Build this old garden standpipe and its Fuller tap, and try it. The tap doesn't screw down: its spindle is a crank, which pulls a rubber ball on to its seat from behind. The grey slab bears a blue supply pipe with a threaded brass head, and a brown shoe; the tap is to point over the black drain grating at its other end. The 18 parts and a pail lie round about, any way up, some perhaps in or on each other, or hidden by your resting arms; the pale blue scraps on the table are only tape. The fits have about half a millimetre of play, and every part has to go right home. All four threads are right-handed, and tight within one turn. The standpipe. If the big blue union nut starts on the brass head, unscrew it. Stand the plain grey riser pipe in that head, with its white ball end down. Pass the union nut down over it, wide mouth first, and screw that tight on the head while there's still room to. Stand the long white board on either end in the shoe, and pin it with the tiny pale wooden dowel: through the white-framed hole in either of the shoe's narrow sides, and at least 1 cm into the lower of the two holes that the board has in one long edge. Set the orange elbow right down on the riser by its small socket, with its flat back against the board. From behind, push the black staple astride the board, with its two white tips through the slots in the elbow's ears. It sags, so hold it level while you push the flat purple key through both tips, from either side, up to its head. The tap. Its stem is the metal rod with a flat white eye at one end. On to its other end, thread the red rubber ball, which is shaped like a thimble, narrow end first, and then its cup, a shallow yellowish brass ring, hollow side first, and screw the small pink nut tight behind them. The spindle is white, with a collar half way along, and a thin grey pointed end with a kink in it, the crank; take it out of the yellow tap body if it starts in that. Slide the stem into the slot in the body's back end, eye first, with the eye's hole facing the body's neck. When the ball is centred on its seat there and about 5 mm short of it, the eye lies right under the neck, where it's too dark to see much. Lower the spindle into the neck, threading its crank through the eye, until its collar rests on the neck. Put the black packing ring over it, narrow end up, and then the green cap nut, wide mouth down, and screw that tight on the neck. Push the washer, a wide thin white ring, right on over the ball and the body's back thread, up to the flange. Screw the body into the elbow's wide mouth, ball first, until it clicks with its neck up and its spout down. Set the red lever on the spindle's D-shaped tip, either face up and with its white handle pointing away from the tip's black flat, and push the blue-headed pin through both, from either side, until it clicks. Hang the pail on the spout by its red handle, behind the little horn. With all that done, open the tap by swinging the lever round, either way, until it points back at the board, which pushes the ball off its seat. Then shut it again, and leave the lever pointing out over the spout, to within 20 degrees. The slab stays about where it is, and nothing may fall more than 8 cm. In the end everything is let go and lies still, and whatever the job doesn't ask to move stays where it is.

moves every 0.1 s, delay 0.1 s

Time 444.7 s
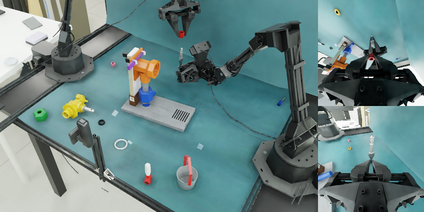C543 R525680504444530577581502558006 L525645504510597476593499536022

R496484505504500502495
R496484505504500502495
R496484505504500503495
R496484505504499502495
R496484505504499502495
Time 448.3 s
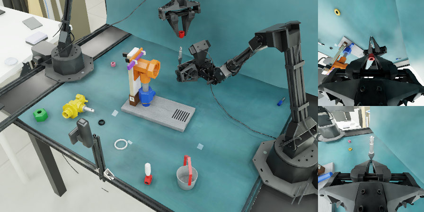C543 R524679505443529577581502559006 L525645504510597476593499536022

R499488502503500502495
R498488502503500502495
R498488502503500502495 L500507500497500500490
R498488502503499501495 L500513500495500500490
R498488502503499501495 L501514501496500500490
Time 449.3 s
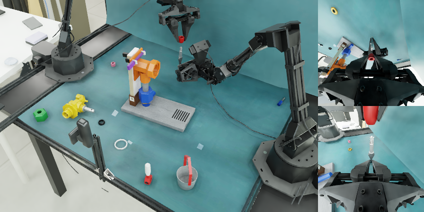C543 R524679505444529577581502558006 L525652504509596472593501536022

R498488502503499501495 L500509500
R498488502503499501495 L500509500
R498488502503500501495 L500506500
R498488502503500502495 L500503500
R498487502503500502495
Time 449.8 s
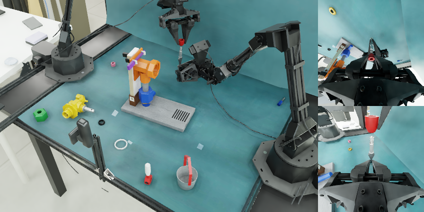C543 R524679505444529577581502558006 L525654504509596472593501535022

R498488502503500502495
R498488502503500502495
R498488502503499501495
R498488502503499501495
R498488502503500501495
R498487502503500502495
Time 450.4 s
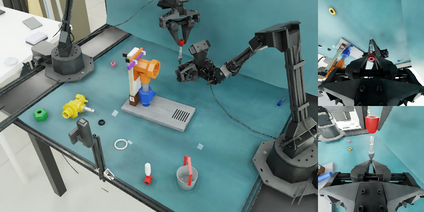C543 R524679505444529577581502559006 L525654504509596472594501535022

R498487502503500502495
R498487502503500502495
R498487502503500502495
R498487502503499502495
R498487502503499501495 L500501501499500500490
R497487502503500502495 L501502501
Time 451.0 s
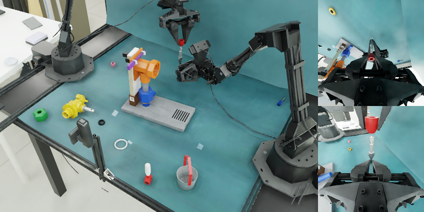C543 R524679505443529577581502559006 L525654504509596472594501535022

R498487502503500502495
R497487502503500502495
R498487502503500502495
R498487502503500502495
R498487502504499501495
R498487502504499501495
R498487502503499502495
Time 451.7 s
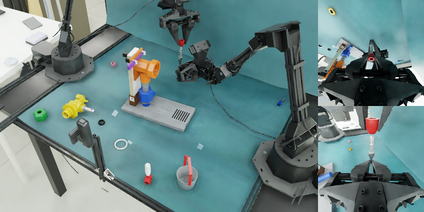C543 R524679505444529577581502558006 L525655505509595471594502535022

R498487502503500502495
R498487502503500502495
R498487502503500502495
R498487503504500501495
R498487502503500501495
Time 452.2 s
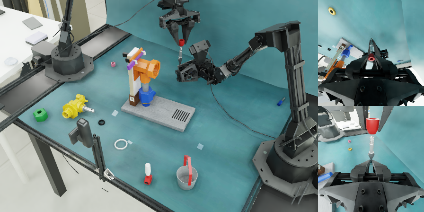C543 R524679505444529577581502558006 L525655505509595471594502535022

R498487502503500502495
R497487502503499502495
R497487502503499502495
R498487502503500502495
R498487502503500502495
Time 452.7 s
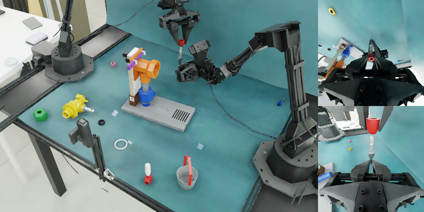C543 R524679505444529577581502559006 L525655505509595471594502535022

R498487503503500502495
R498487502503500502495
R498487502503500502495
R498487502503499502495 L500501500
R497487502504499502495 L499504501
R498487502503500502495 L499504500
R498488502503500502495 L498504500
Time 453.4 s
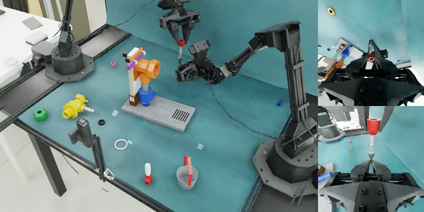C543 R524679505443529577581502559006 L526655505510595471594501535022

R498487503503500501495 L498502501
R498488502503500501495 L498502501
R498488502503500501495 L498502500
R498487502503499502495 L498502500
R497487502503499502495 L498502501
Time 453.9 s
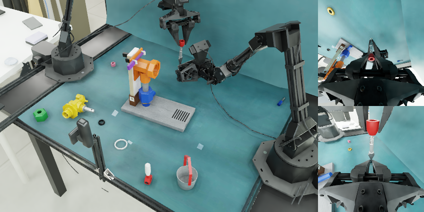C543 R524679505444529577581502558006 L526656505510595471594501535022

R498487502503500502495 L498502500
R498487502503500502495
R498487503504500502495
R498487502503500501495
R498488502503500501495
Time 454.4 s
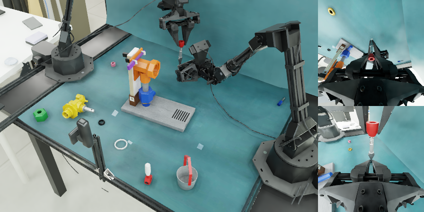C543 R524679505444529577581502558006 L525656505509595471594502535022

R498488502503499501495
R497487502503499502495
R498487502503500502495 L500499499
R498487502503500502495 L500499498
R498487503503500502495
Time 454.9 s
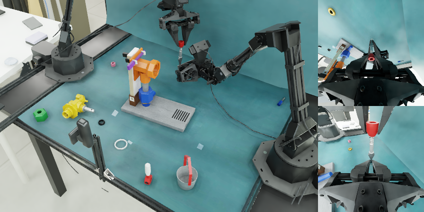C543 R524679505444529577581502559006 L525656505509595471594502535022

R498487502503500502495
R498487502503500502495 L500501499
R498487502503500502495 L500503499
R498487503504499502495 L499502499
R498487502504499501495
R498488502503500501495
R498487503503500502495
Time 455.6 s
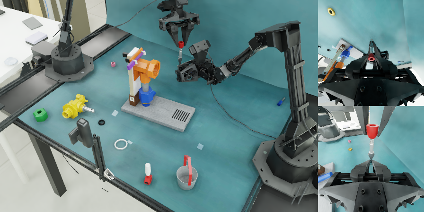C543 R524679505443529577581502559006 L525657505509595471593502535022

R498488502503500502495
R498488502503500501495
R497488502503499501495
R498488502503499502495
R498487502503500502495
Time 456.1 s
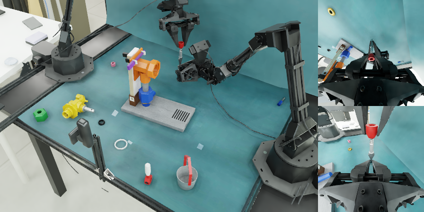C543 R524679505443529577581502559006 L525657505509595471593502535022

R497487502503500502495
R498488502503500502495
R498487502503500502495
R498488502503500501495
R498488502503499501495
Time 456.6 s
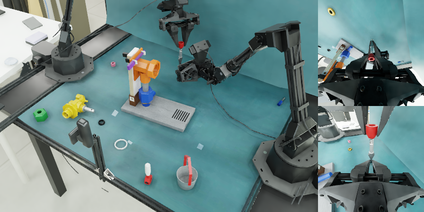C543 R524679505444529577581502558006 L525657505509595471593502535022

R497487502503499502495
R498487502503500502495
R498487502503500502495 L501502500
R498487503503500502495 L500505499
R498487502503500502495 L500505500
